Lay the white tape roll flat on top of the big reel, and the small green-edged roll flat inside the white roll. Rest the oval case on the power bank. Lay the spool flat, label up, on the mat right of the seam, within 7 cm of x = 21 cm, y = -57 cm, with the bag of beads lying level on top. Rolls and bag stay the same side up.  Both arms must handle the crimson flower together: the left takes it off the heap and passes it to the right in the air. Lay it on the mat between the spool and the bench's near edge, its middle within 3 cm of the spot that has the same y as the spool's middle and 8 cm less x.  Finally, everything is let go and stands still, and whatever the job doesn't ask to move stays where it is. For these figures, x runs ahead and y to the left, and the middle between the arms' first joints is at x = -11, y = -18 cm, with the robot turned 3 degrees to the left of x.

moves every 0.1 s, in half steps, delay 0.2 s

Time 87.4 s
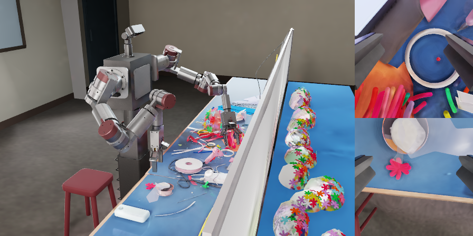C520 R476690595500600500477500403082e443636555 L583710700511584447402500479062e554629807

hold
L503516501e497506497
L513548506e492518495
L515556507e489522493
L504532505e494514496
L498506501
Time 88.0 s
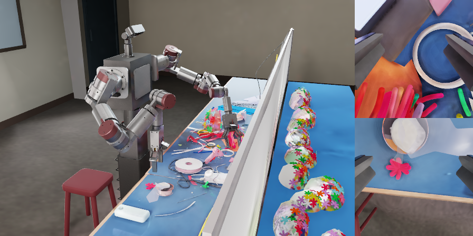C520 R476690595500600500477500403082e443636555 L587717702511584448402500479062e553630807

hold
hold
hold
L499502498500498500460
L499504498502498499460
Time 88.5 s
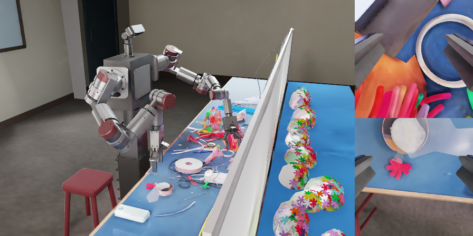C520 R476690595500600500477500403082e443636555 L587718702511584448402500478057e553631807

L499504498501500497468
L499504498499500498487
L500504500
L499506503
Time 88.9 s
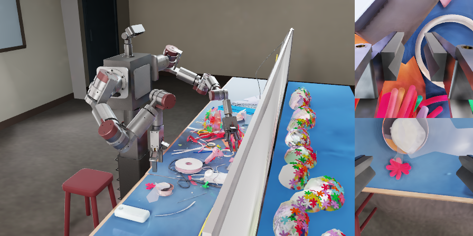C520 R476690595500600500477500403082e443636555 L586718701512584448402501479019e552632806

L501506502
L500506500
L499504498
L500504500
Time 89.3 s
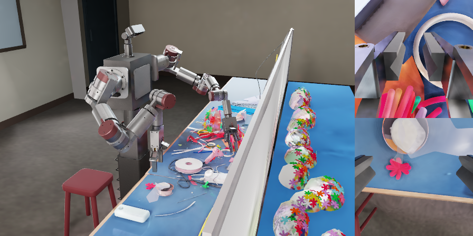C520 R476690595500600500477500403082e443636555 L586719701512584448402501478019e552632806

L500506500
L500500500
L500500500
hold
